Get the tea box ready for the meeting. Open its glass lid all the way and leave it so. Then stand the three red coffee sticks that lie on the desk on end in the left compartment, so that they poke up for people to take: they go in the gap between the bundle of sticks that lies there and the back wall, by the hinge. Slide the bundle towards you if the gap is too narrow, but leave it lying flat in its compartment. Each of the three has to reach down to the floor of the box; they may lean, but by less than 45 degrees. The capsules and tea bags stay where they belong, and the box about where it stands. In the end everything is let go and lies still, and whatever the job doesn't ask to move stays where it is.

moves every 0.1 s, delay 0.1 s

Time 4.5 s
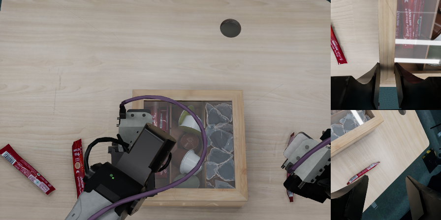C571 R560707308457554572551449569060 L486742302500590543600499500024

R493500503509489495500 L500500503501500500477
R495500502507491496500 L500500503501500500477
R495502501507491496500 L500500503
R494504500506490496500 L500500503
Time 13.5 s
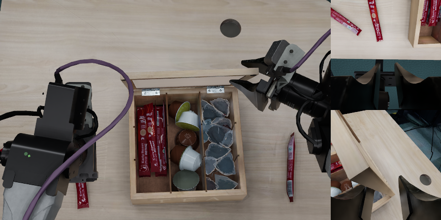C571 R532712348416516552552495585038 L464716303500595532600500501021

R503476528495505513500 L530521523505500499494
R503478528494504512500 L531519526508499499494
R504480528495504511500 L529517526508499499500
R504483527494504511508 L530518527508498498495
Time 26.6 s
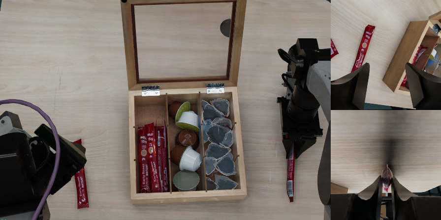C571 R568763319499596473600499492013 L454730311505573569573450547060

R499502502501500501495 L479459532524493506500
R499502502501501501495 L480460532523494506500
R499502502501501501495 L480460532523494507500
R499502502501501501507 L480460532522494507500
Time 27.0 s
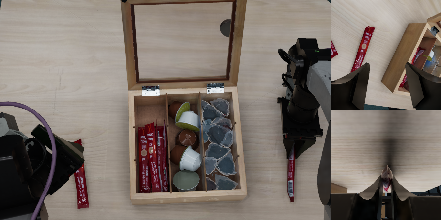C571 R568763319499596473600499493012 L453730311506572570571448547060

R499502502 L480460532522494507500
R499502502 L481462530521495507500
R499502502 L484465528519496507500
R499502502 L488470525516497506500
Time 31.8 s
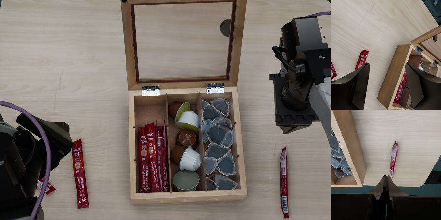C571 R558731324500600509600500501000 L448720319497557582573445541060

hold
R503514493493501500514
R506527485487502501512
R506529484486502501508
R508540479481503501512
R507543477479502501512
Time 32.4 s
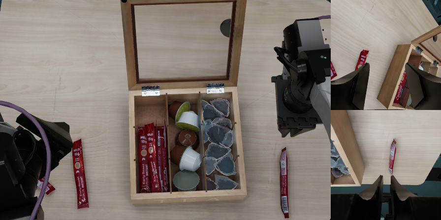C571 R560734322500600503600500499016 L448720319497557582573445541060

R506543477479502501508
R503533480484501502500
R503529482486501502512
R502526483487501502512
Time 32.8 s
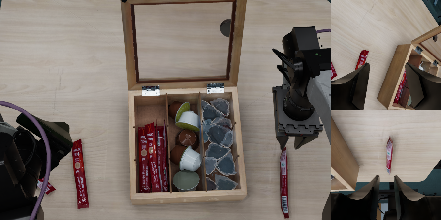C571 R561742318501600491600499497028 L448720319497557582573445541060

R502527484486501502508
R502528483486501502500
R501525483487501502500
R501523483487501502500
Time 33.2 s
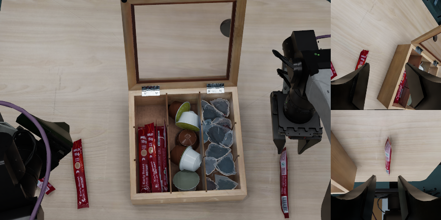C571 R562746317501599485600498496035 L448720319497557582573445541060

R501522484488501502500
R501523483488501502500
R501521483488501502500
R501519485489500502500
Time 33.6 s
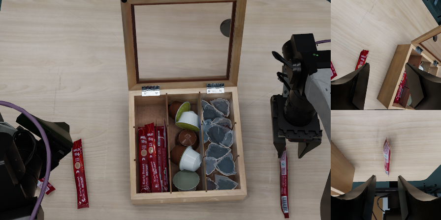C571 R563748316501598481600498495035 L448720319497557582573445541060

R500516487491500502500
R499514487491500502500
R499514488492500502500
R499514488492500502500
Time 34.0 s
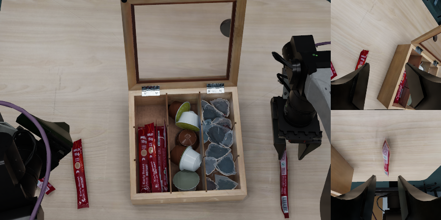C571 R563749315501598480600498495035 L448720319497557582573445541060

R499512489492500502500
R500507492495500502500
R500502496
R500499497
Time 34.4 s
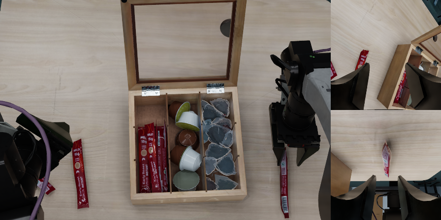C571 R563753313499596474600499495035 L448720319497557582573445541060

R500498499
R500498499
R500498499
hold
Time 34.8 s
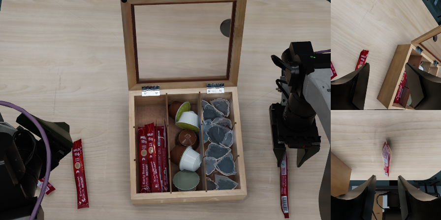C571 R563753312499596473600500496035 L448720319497557582573445541060

hold
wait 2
R499509499
R499517498501499499500
R499522498501498499500
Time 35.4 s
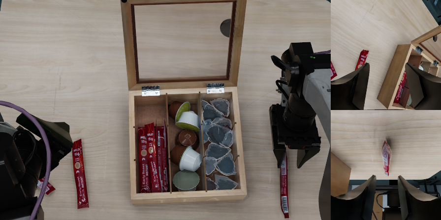C571 R563754310499596470600500496035 L448720319497557582573445541060

R498523504503498500500
R499522510505498500495
R499522511505499499495
R499521510504499499500
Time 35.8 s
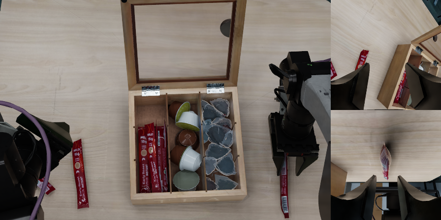C571 R563758309499595470600500496031 L448720319497557582573445541060

R499519510504499499500
R500516509504499499500
R500516508504499499500
R499516508503499499500
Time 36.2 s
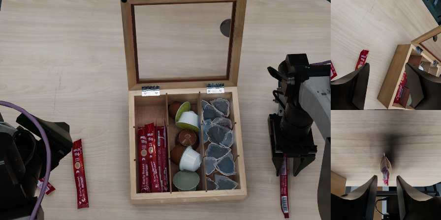C571 R563761309499596471600500496031 L448720319497557582573445541060

R499515508503499499500
R500513508503499499495
R499511508503499499495
R500509507503499499494
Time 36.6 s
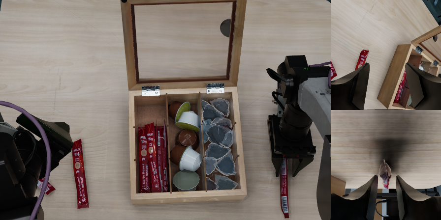C571 R563762309499596471600500496027 L448720319497557582573445541060

R500509507503499499494
R500509507503499499494
R500508506503499499494
R500505504502499499494
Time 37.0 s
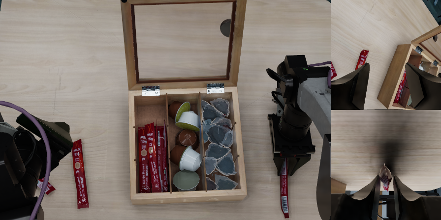C571 R563763310499596472600500496019 L448720319497557582573445541060

R499505504502499500494
R498505504502500500494
R498505504502500500494
R498505504502500500495
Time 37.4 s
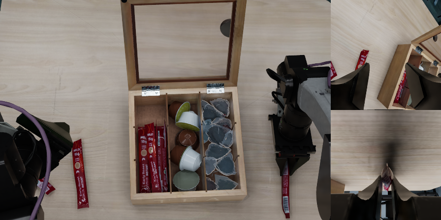C571 R564763310500596471600499497013 L448720319497557582573445541060

R498505504502500500495
R498505504502500500495
R498505504502500501495
R498505504502500500507
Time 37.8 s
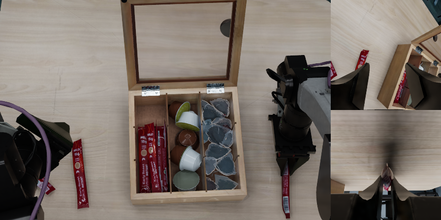C571 R564763310500596471600499497012 L448720319497557582573445541060

R498505504
R498505504
R498505504
R498505504
R498504503
R498504503
R498504503
R498504503
R498504503
R498504503
R498504503
R498504503
R498504503
R498504503
R498485503
R498466503
R493447506508499500500
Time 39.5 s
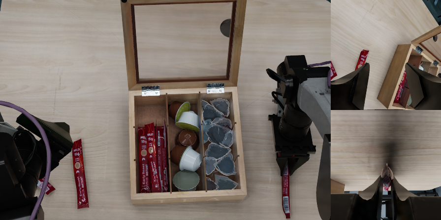C571 R564763310500596472600499497012 L448720319497557582573445541060

R489429507514499499500
R486415504520499499500
R490429501515500499500
R491432500516501498500
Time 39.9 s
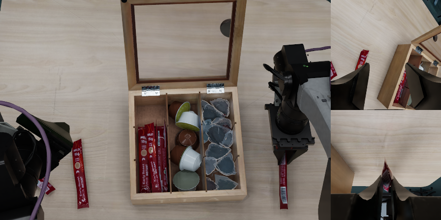C571 R559747315500600490600500501012 L448720319497557582573445541060

R490435499516502497500
R487428499521501497500
R484419503526501497500
R486419504528502496500
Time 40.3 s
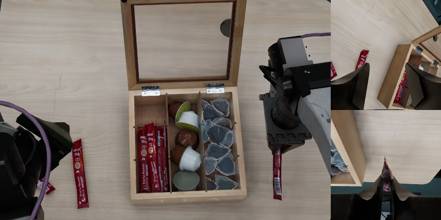C571 R553733317498600508600501504012 L448720319497557582573445541060

R484427505527502495500
R482435506526503495500
R478442509527503496500
R475444514529504496500
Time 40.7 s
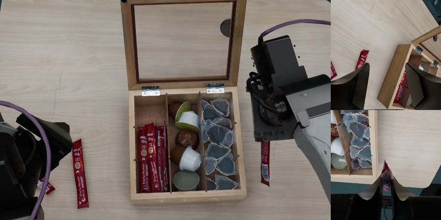C571 R543719318499596530600498509012 L448720319497557582573445541060

R473448518531505497500
R471449524533505499500
R479454523530506500500
R479456525530507501500
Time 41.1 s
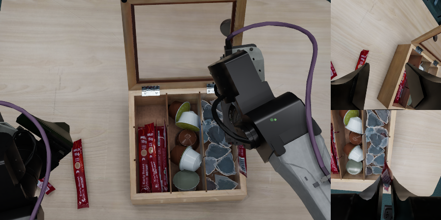C571 R531713321501588547599493512012 L448720319497557582573445541060

R476458525530507502500
R476461524529506502500
R473465525528506503500
R473469526528507502500
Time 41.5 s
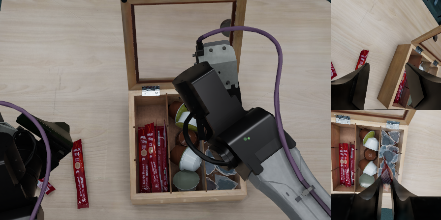C571 R520709325499577564599491512012 L448720319497557582573445541060

R470472527527506502500
R467477529527506502500
R466480530526506502500
R466478530526507503500
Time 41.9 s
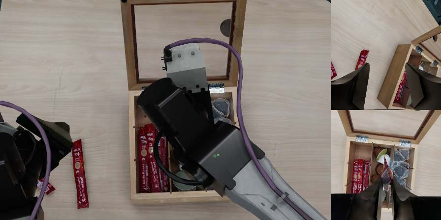C571 R507709329498564577598488512012 L448720319497557582573445541060

R465475531527506503500
R465473530527506504500
R467472529527505503500
R479471523522506503500
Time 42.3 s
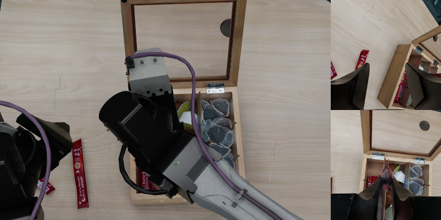C571 R493710335497550587598487511012 L448720319497557582573445541060

R485474521520506504500
R489476519518506504500
R488479518517505504500
R488482515515505503500
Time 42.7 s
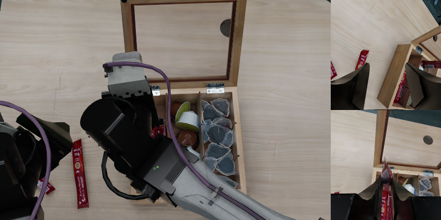C571 R486711339496539592599486510012 L448720319497557582573445541060

R493480512513505503500
R499481510511505503500
R504481508509505504500
R505485508508505504500
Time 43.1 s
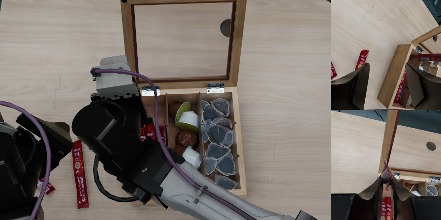C571 R483713340496534594598485509012 L448720319497557582573445541060

R505487507507505503500
R505488508506505503500
R505489507506505503500
R506486507506505503500
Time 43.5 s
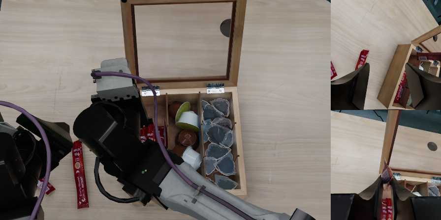C571 R483715341496533594598485509012 L448720319497557582573445541060

R506484506506505503500
R506481507506505503500
R506481506506505503500
R507481506506505503500
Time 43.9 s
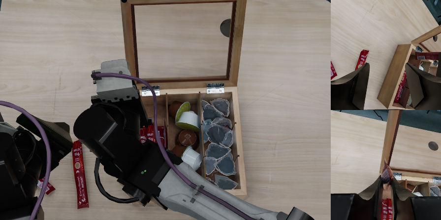C571 R483716341496533594599486509012 L448720319497557582573445541060

R507481506506505503500
R506483505505504503500
R505486504504503502500
R503488502503502502500
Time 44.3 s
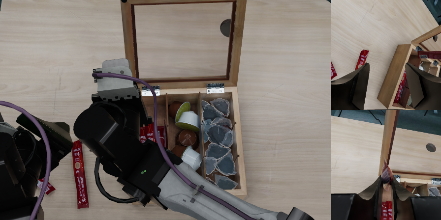C571 R483714342498530595599486506012 L448720319497557582573445541060

R502490501
R501492500
R500492500
R500493500
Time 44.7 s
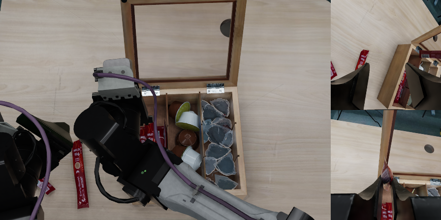C571 R484713342499529596599487505012 L448720319497557582573445541060

R500493500
R500493500
R500493500
R500494499
R500494500
R499496500
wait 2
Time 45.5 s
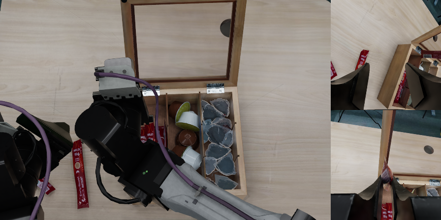C571 R484711342499528596599488505012 L448720319497557582573445541060

hold
R499515501498500500500
R499531501
R500540501496500500500
R500552500495500499500
R500556500494499498500
